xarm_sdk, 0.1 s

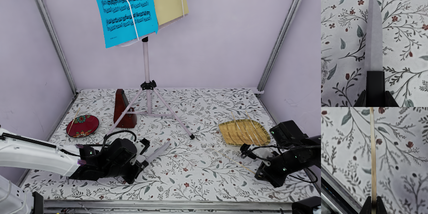R 149 -320 71, 20 26 -95, 73 -68 -4, 4. L 191 101 57, 48 -44 -76, -67 -74 1, 24. Camera -177 8 663, 76 2 -65, 2 -100 -2
right.set_servo_cartesian([148.5, -320.2, 70.9, -177.7, -18.9, 46.0])
right.set_gripper_position(40)
left.set_servo_cartesian([190.6, 101.4, 56.5, 179.3, -40.6, -41.6])
left.set_gripper_position(222)

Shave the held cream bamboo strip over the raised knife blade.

right.set_servo_cartesian([166.4, -309.8, 89.8, -179.8, -24.9, 47.9])
right.set_gripper_position(0)
left.set_servo_cartesian([188.8, 100.4, 47.5, 180.1, -40.1, -43.6])
left.set_gripper_position(0)
